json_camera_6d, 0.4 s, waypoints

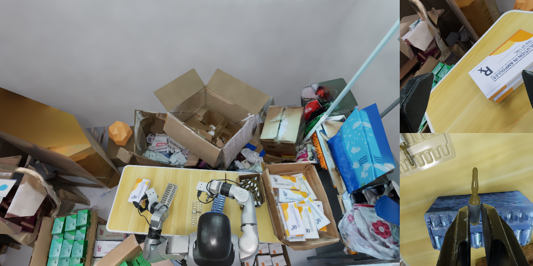R 65 359 1161, -7 54 84, 35 -78 53, 9. L -317 353 1101, -79 -21 58, 62 -24 75, 81. Camera 1249, 0 -57 -82
{"right": {"position": [0.065, 0.359, 1.161], "rotation": [-0.934, -0.330, 0.137, 0.351, -0.776, 0.525], "gripper": 0.009}, "left": {"position": [-0.317, 0.353, 1.101], "rotation": [0.015, -0.947, -0.321, 0.617, -0.244, 0.748], "gripper": 0.081}}

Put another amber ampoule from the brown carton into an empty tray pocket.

{"right": {"position": [-0.003, 0.417, 1.149], "rotation": [-0.991, -0.113, -0.070, 0.051, -0.810, 0.585], "gripper": 0.001}, "left": {"position": [-0.317, 0.352, 1.101], "rotation": [0.021, -0.948, -0.319, 0.617, -0.239, 0.750], "gripper": 0.082}}
